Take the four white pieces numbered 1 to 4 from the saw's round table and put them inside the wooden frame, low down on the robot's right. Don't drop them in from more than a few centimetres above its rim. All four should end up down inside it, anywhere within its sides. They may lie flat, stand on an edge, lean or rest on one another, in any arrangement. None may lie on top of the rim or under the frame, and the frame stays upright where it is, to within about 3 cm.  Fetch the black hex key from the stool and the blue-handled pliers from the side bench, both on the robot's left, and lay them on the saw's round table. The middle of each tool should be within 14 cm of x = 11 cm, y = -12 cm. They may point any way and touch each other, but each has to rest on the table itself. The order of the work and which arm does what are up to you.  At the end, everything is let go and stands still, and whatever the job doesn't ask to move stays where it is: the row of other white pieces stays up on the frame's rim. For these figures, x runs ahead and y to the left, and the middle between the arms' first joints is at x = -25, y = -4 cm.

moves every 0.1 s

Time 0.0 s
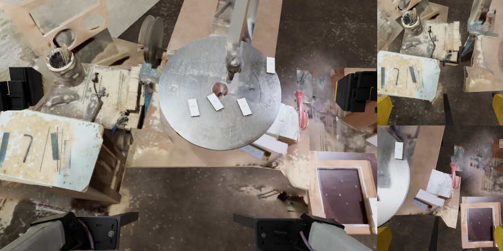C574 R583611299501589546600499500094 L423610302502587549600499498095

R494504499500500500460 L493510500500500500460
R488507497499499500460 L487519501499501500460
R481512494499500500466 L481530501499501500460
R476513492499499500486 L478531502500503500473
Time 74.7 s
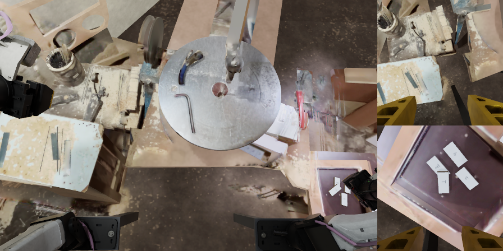C574 R636722260508600506557500418035 L426626305514591538594500467048

done
